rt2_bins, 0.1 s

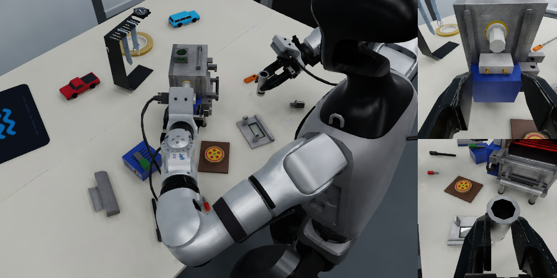R 241 -121 119, 40 77 -49, 89 -46 1, 22. L 321 60 128, 61 -74 -29, -78 -63 -1, 50. Camera -78 437 711, 40 -46 -79, -75 -66 0

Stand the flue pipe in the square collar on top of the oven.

0 131 130 132 128 128 128 255 127 130 128 128 128 129 92
